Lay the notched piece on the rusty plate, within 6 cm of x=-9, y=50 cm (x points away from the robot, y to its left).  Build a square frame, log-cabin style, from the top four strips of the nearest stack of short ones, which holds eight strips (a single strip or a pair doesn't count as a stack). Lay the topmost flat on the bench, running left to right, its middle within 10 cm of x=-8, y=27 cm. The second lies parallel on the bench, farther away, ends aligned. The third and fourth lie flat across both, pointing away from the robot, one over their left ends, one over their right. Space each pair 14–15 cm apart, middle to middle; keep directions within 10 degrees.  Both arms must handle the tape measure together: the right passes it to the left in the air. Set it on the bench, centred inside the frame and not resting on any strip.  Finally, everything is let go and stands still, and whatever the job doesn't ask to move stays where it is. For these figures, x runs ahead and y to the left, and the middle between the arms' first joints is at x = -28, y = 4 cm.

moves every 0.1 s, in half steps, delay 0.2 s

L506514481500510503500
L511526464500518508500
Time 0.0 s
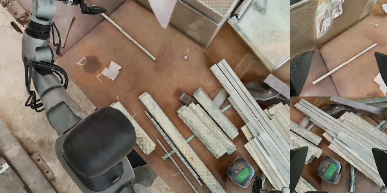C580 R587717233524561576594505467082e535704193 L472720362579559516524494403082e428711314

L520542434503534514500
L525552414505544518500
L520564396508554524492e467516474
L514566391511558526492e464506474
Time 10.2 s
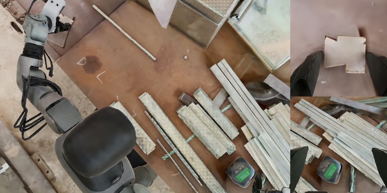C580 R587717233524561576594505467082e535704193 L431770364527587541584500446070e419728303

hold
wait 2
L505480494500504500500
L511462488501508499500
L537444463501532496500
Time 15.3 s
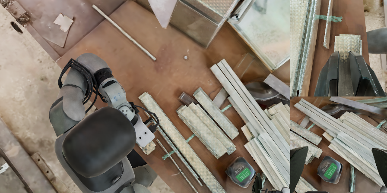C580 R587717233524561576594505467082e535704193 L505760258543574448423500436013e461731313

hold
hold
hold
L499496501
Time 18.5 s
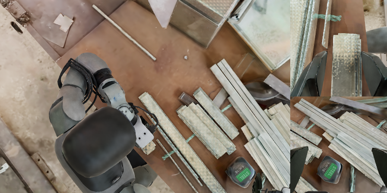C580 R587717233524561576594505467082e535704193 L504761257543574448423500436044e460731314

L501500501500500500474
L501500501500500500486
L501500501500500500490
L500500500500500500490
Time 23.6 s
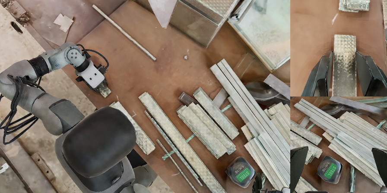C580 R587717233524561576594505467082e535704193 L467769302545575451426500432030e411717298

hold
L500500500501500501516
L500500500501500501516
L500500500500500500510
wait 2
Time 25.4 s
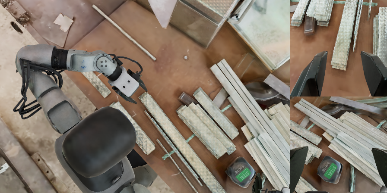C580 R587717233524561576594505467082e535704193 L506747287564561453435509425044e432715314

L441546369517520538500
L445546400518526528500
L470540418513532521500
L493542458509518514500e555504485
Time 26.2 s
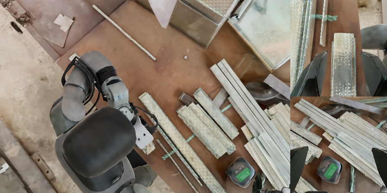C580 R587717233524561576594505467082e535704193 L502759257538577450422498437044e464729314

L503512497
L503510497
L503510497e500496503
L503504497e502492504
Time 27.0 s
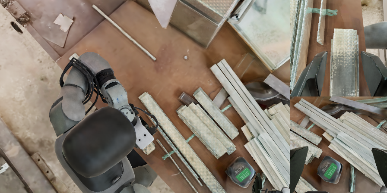C580 R587717233524561576594505467082e535704193 L503763257539577450422498437044e463730314

hold
hold
hold
L500500500500502500474
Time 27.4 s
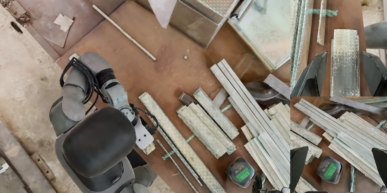C580 R587717233524561576594505467082e535704193 L503763257539577450422499438044e463730314

L499500499500502500474
L500500500500500500487
L500500500500500500490
L500500500500500500490
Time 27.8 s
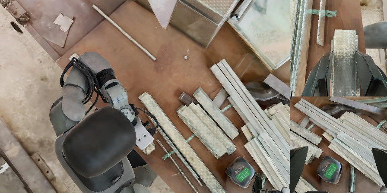C580 R587717233524561576594505467082e535704193 L503762257538577449421499439030e463730314

L500500500500500500490
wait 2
L500490500
L500480500
L499460499
L499448499
L497462497
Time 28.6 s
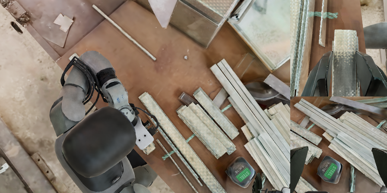C580 R587717233524561576594505467082e535704193 L503759257539577450421501439030e465728315

L496484499
hold
hold
hold
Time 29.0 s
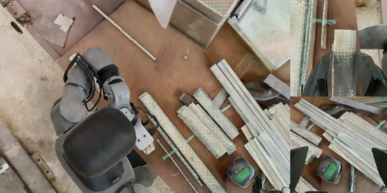C580 R587717233524561576594505467082e535704193 L503755257538577450421500439030e467724316

hold
L506500522
L513500545
L524500588504496498490
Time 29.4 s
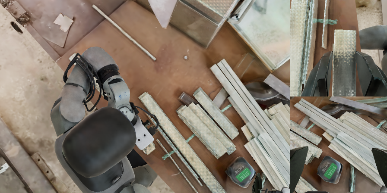C580 R587717233524561576594505467082e535704193 L502754257537577448421497439030e464724316

L531496613506496497490
L529494639507496496490
L525490643504500493490
L510494645504502493490
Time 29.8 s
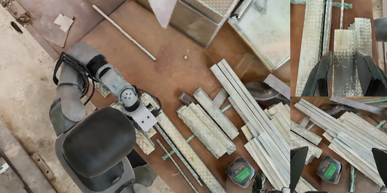C580 R587717233524561576594505467082e535704193 L505755275537578450423496436030e453720319

L494498642503502494490
L477498642504500496490
L467498641
L455510636504498496490
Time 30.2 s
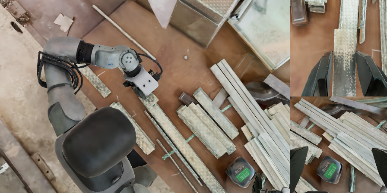C580 R587717233524561576594505467082e535704193 L504755301539578451424497435030e441714319

L450522631503496494490
L454544599504496496490
L466560572504496496490
L477552539
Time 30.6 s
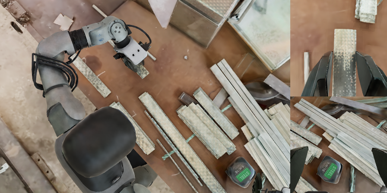C580 R587717233524561576594505467082e535704193 L496759322542577451426498433030e438715318

L484538526
L491522513
L493516507
L495514506
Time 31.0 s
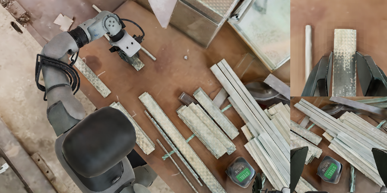C580 R587717233524561576594505467082e535704193 L494767327543576452426499433030e440719318

L496514504
L497510503
L497504503
L497502503
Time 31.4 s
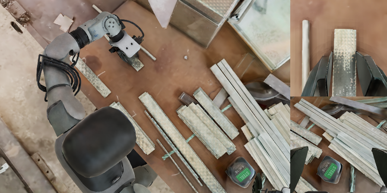C580 R587717233524561576594505467082e535704193 L493769327543577452426499433030e441720318

L497502503
L497502503
hold
hold
hold
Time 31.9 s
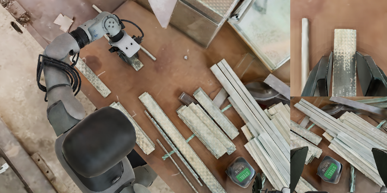C580 R587717233524561576594505467082e535704193 L493770327542577452426499433030e441720318

L500500500500500500516
L500500500500500500516
L500500500500500500510
hold
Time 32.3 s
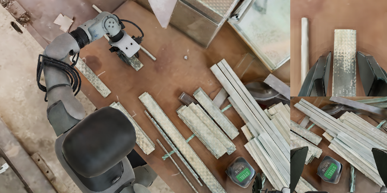C580 R587717233524561576594505467082e535704193 L493770327542577452426499433044e440720318

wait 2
L501476493
L504452484
L516424447497502497500
L529410415494502495500
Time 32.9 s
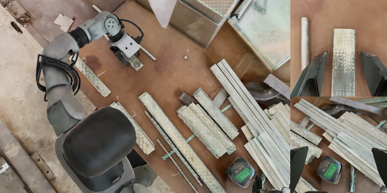C580 R587717233524561576594505467082e535704193 L492767327541578453426499433044e439718318

L537430378493504496500
L541454356493504496500
L538478344494504497500
L533490345
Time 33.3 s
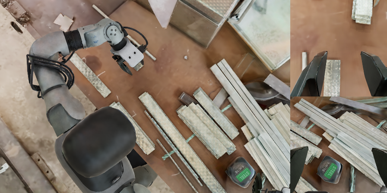C580 R587717233524561576594505467082e535704193 L499754309543576451425500434044e436711318

L521500345496502502500
L510504345499504504500
L486508351500504506500
L464512354502506510500e611568486
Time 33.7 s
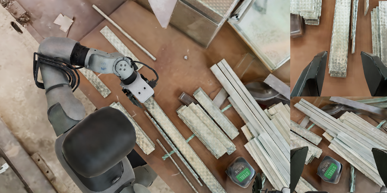C580 R587717233524561576594505467082e535704193 L506752282545573449424502435044e444716319

L466526384502506510500e597562472
L481536409503510506500
L493546455504504504500
L498542476
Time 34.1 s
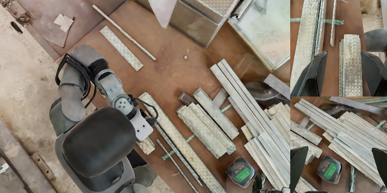C580 R587717233524561576594505467082e535704193 L503754258542573446421500438044e460726316

L503532497
L501522496
L499518499
L498516496
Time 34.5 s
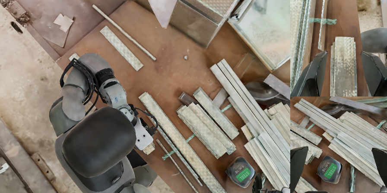C580 R587717233524561576594505467082e535704193 L503760256541575447421500438044e462731313

L498514496
L497514494
L498508496
L498504496e503496503
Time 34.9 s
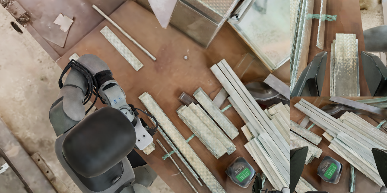C580 R587717233524561576594505467082e535704193 L503763256541575448421500438044e461732313

L497500494
L497500494
L496500493
L496500493
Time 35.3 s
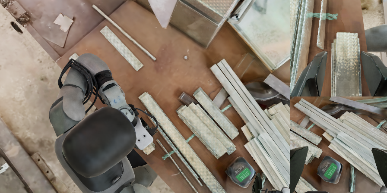C580 R587717233524561576594505467082e535704193 L504763256542575448421501438044e461732313

L496500496
L496500496
L497498497
hold
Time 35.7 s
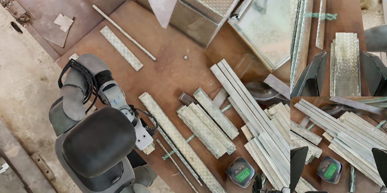C580 R587717233524561576594505467082e535704193 L503763256541574447421500439044e461732313

hold
hold
hold
L501500501500500500474
L501500501500500500474
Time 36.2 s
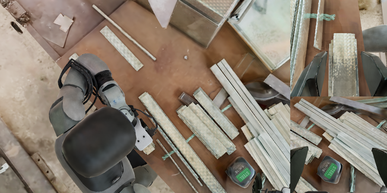C580 R587717233524561576594505467082e535704193 L503763255541574447421500439044e461732313

L501500501500500500487
L503500500500500500490
L503500500500500500490
L501500501500500500490
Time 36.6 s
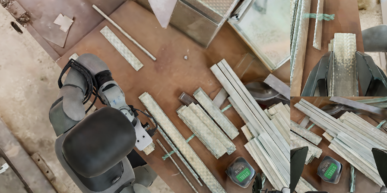C580 R587717233524561576594505467082e535704193 L503763255540574447421499439030e461732313

hold
hold
L501490501
L501480501
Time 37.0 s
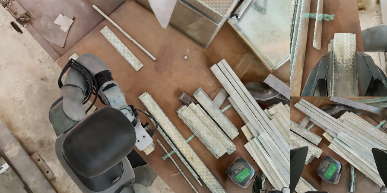C580 R587717233524561576594505467082e535704193 L503763255540574446420499439030e461731313

L499462499
L496448496
L494462495
L493484496
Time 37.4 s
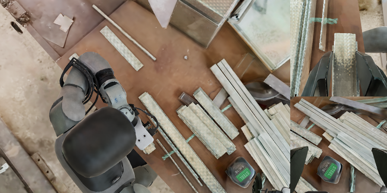C580 R587717233524561576594505467082e535704193 L504757256542574447421501439030e463729314

L494498497
hold
hold
hold
